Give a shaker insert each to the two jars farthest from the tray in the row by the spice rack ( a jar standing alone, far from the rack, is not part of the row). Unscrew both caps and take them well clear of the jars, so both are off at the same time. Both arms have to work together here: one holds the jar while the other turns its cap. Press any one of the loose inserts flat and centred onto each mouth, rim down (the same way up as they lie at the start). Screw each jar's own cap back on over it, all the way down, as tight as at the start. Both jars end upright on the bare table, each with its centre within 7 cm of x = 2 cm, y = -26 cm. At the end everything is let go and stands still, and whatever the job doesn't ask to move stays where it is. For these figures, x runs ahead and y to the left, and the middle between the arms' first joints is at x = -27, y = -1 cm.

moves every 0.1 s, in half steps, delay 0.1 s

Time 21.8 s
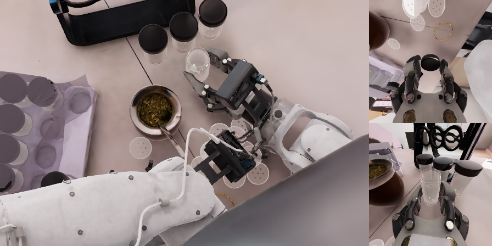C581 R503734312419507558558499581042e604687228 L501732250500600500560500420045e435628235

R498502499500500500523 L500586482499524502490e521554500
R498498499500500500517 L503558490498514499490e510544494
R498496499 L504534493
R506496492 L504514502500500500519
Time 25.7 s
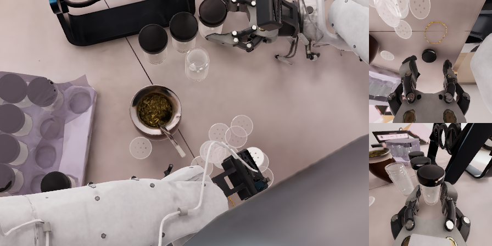C581 R509734328400507498498499600042e601679277 L506730249499600498551499414063e439629238

R500502500500500500485 L558410526504510497500e525472522
R503498499500500500485e508490511 L548428534501524498500
R507494499500500500485e517488511 L536440544501538498500
R521486491501502498490 L519454550502546501500
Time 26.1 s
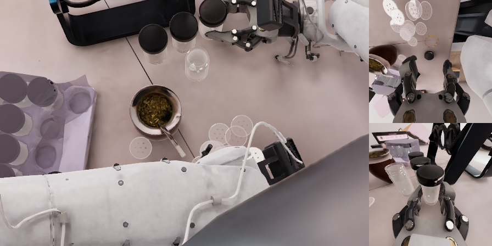C581 R510734328400507498498499600042e604678276 L516715255500600498535498406063e444623242

R528478485500508500490 L512462554503552499500
R530484455499524502490 L505470564503546499500e522452514
R526490430500536500490 L498474573503538499500e523458512
R516498396496544500490 L482486590504522502500
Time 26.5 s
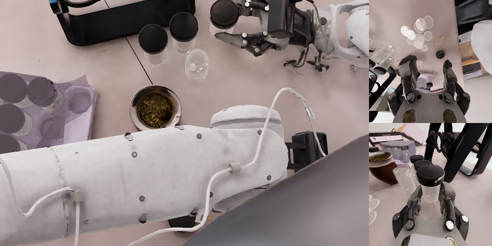C581 R514730325401508512512497599042e615677268 L518710264501600498503498400063e448617244

R509498387496552503490 L474496601504510502500
R506506386496550503490 L483510606
R504510394495546502490 L492520605
R502514427496534503490 L512536585
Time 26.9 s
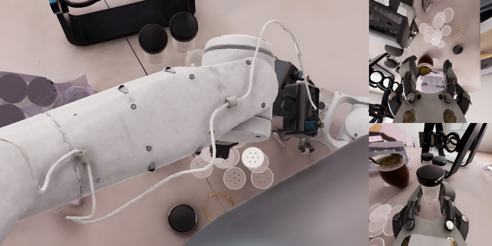C581 R516731304414508551551497586042e625677244 L515711286500600500494500400063e455617247

R499518450496520503490 L526544570e563558513
R500518478497510501490 L526538541e548552507
R501514489 L520526522
R501506498 L510512512
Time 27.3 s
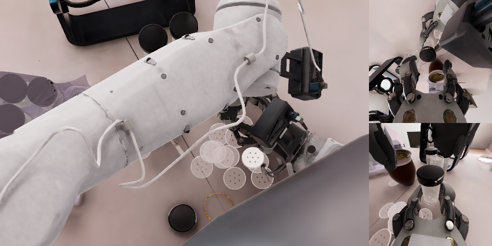C581 R516734298419508558558499581041e623679234 L519718296500600500495500400063e463624249

L504504505
hold
hold
hold
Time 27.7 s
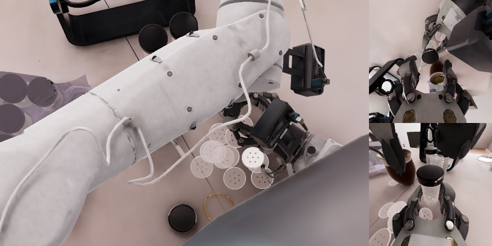C581 R516734298419507558558499581041e623679234 L519718297500600500495500400063e465626249

L500508500
L500514500
L498526499
L500532500
L499526497
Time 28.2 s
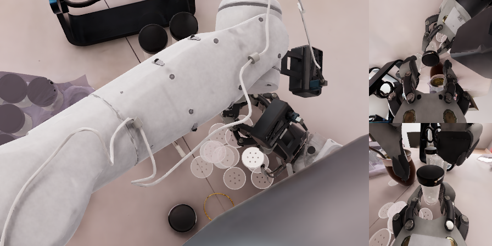C581 R516734298419507558558499581041e623679234 L519722297500600500495500400063e465627248

L501518498e503526495
L500508500500500500467e500522496
L504502497498498499467
L500498500498498499477
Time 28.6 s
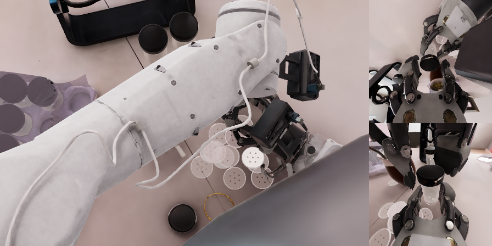C581 R516734297419507558558499581041e623679234 L519725297500600500495500400050e466631248

L500500500498500499485
L502500501500484500485
L502500501500466500485
L500500500500450500490e495524493
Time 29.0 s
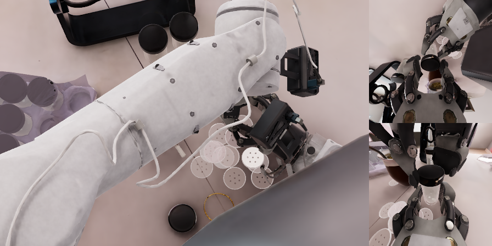C581 R516734297419507558558499581041e623679234 L519725297499600500507500400046e466633247

L500500500500440500490e493526492
L501500498499438497490
L500500500499438497490
L500498500500436500490
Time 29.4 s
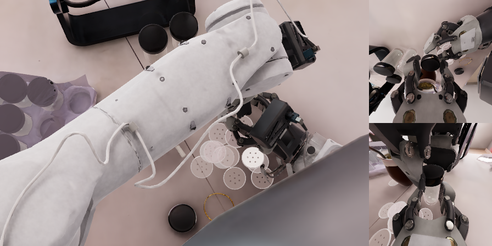C581 R516734298419507558558499581041e623679234 L519725297500600500550500413046e465636246

L500498500500438500490
L500500500501438498490
L500500500499436497490
L500500500498438499490
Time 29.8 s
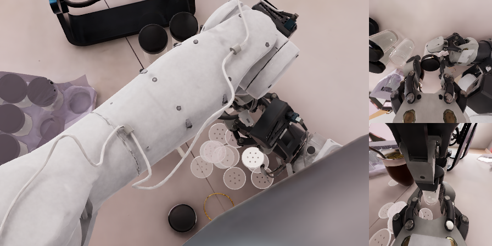C581 R516734298419507558558499581041e623679234 L519725296500600500584500445046e465639245

L500500500500438500490
L500500500500448500490
L499500502499458497490e497496501
L499494502499478497490e497486505
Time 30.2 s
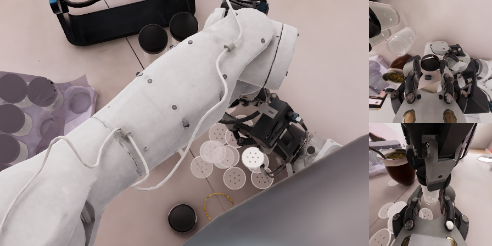C581 R516734298419507558558499581041e623679234 L519725296501600499598499482046e465641244

L497488501
L499490502
L499496502
hold
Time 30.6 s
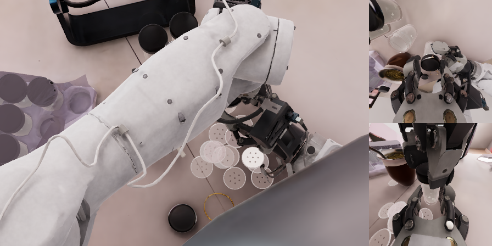C581 R516734298419507558558499581041e623679234 L519724296501600500599499483046e464639245

hold
L499490502
L499484502
L490460493502508501490
L482442484500516500490
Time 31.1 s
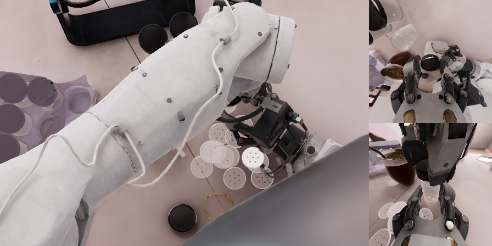C581 R516734298419507558558499581041e623679234 L519722296500600499598500482046e462637245

L468424467500532500490
L454418453500546500490e422418493
L448424436502554501490e416410483
L441434428504558502490
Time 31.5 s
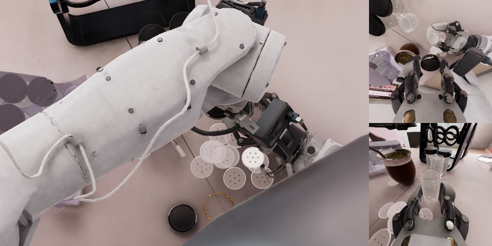C581 R516734298419507558558499581041e623679234 L511706286500600499588499453046e448626243

R500496500 L446460409502558501490
R500490500 L449482403502558501490
R507482508 L451510395500560500490e439456457
R514472516 L451528395500558500490e447460459
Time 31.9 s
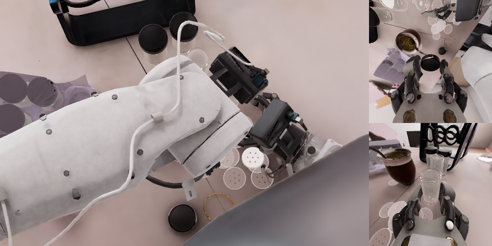C581 R516734297419509558558499581041e624678234 L502701270501600500565500424046e435617236

R528470537 L450550410498554504490
R538474552503498504490 L458566426497550501490
R545480560 L462588453497542501490
R545482560 L465604468497536501490
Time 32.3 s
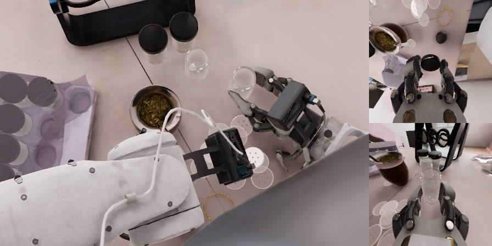C581 R525731306419509557558500582041e629675238 L492714255500600501528501404046e428615230

R534484547504498502490 L466614482497534501490
R522484536 L466618487496532503490
R506486519 L472606490496524503490e506564497
R498486508 L481590490497518501490e506564492
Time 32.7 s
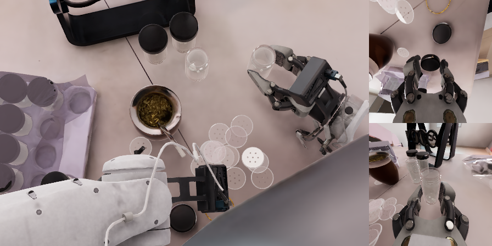C581 R530731312418509557557499582041e631673241 L487734254500600501507501400046e428623230

R495488504 L491560491496508498490
R495488504 L497536494
R494488503 L500514500500500500519
R495486502 L499506497500500500519
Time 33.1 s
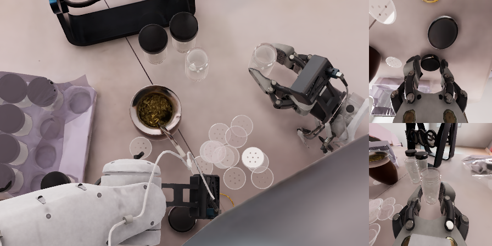C581 R530731313418509557557499582041e631673241 L485745253500600500501500400049e429630229

R495490502 L501502498500500500515
R497494501
hold
hold
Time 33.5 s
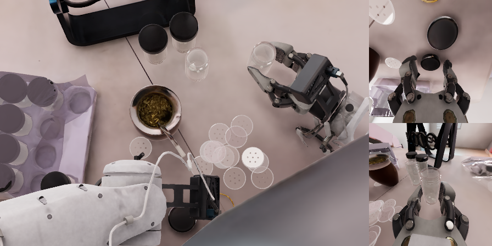C581 R530729313418508557557499582041e631673241 L485745253500600500501500400064e429631229

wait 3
L500492500
L500484500
L504468500501494498500
L510454503502490496500
L528460503505474494500
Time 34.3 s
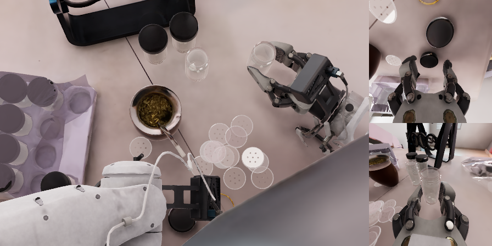C581 R530729313418508557557499582041e631673241 L486740252501600499505499400064e428630228

L542470502509460491500
L557484494507454488500
L564492491507448486500
L570496496507446486500e508566480
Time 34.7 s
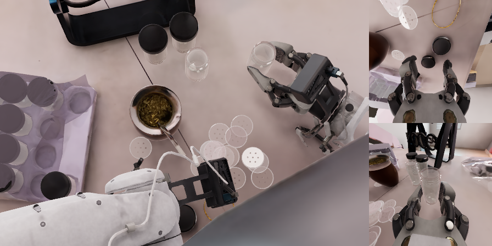C581 R530729313418508557557499582041e631673241 L495736252506600508539505408064e428634226

L573498498507446486500e516572482
L574502510508444484479
L574504514508446484479
L568506525507446486486
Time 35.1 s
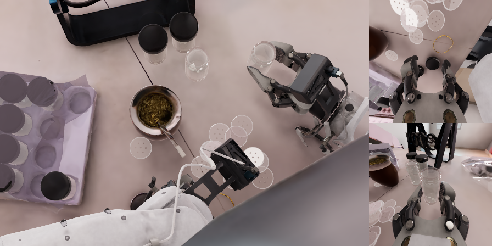C581 R530729313418508557557499582041e631673241 L509736254510598518573505431046e432646224

L566506530507446486500
L557508537507450488500
L551512540507456488500e551570477
L535512532505470491500e539558473
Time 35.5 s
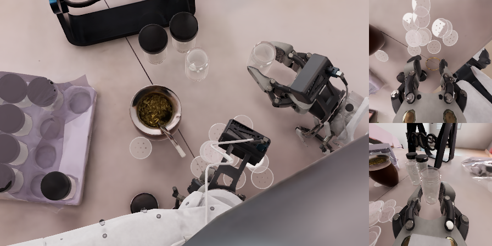C581 R530729313418508557557499582041e631673241 L520738262510595528592502461044e440657222

L522512514500482496500
L509506509501492498500
L504500505e504508493
L498500504
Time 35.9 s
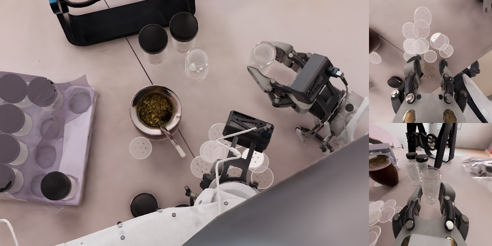C581 R530729313418508557557499582041e631673241 L523739263510595529595500469044e444663220

hold
hold
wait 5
L500504500
L501510498
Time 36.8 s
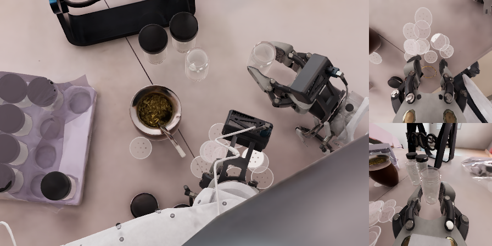C581 R530729313418508557557499582041e631673241 L523739264510595529595499469044e444664219

L502516496
L502518496e510524476
L502514496e510526473
L504512493
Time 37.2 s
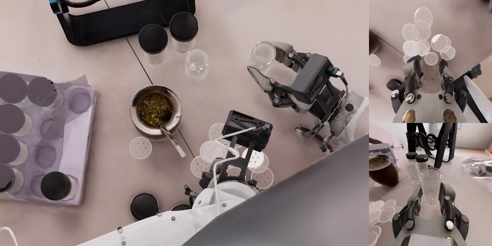C581 R530729313418508557557499582041e631673241 L523742264510595529595500469044e445666216

L502514496
L501512498
L501508498e508518480
L503508499e510522476
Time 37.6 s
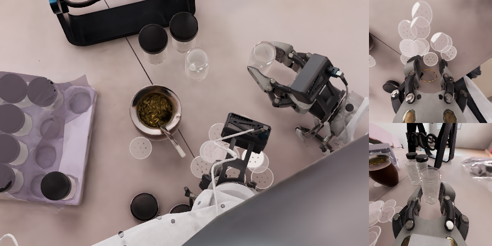C581 R530729313418508557557499582041e631673241 L523744264510595530595500468044e446669214

L503510495
L499508497
hold
Le505508491
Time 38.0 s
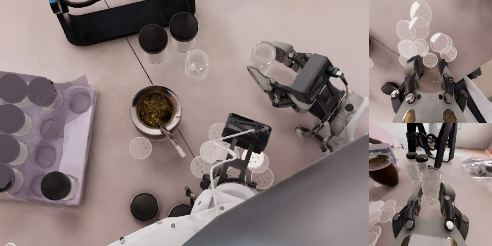C581 R530729313418508557557499582041e631673241 L523745263510595529595499469044e447671211

Le505508491
L500502496
L500502496
L499502497
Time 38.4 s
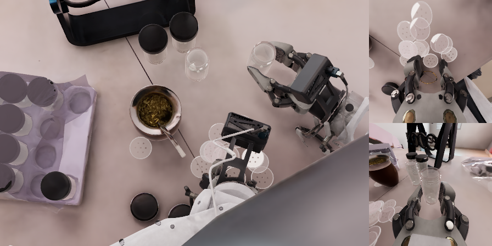C581 R530729313418508557557499582041e631673241 L523745264510595530595499469044e448672210

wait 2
L502500501
L503498504
L502500505
L503500506e511512488
L502500505500500500483e510512485
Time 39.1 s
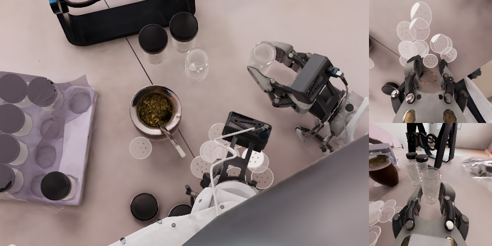C581 R530729313418508557557499582041e631673241 L523745264510595529595500468043e448672210

L502500501500498500483
L502500501500500500488
L502500501500500500492
L502500501500500500492
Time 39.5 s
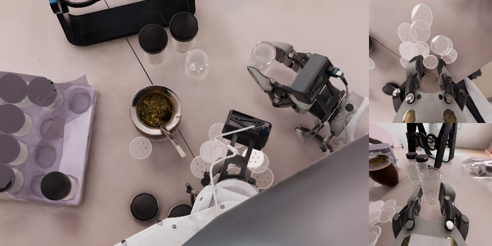C581 R530729313418508557557499582041e631673241 L523745265510595529595500469035e449673209

L500500500500500500492
L500494500
L502486501
L503460506501508498490
L509436514503518499490
L511410526503532499490
